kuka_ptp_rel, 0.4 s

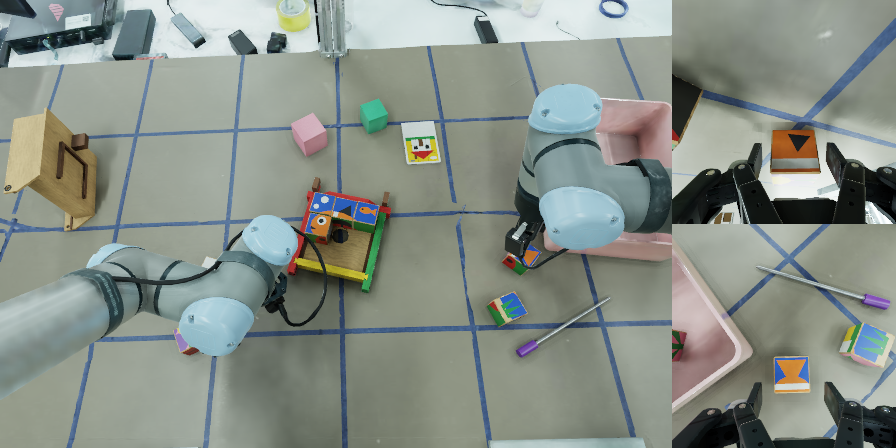R joints 83 -80 117 -119 -102 -232, 450 -346 90, -18 -19 -97, -72 69 0, 65. L joints -108 -107 -126 -66 117 40, 315 257 27, -26 56 -79, -90 -43 0, 65. Camera 177 -20 801, 41 3 -91, -2 -100 -4

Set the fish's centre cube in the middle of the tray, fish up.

R: GRIP(65.4)
L: PTP_REL {A1 0.06, A2 0.06, A3 -0.17, A4 0.25, A5 0.01, A6 0.05}
L: GRIP(24.8)
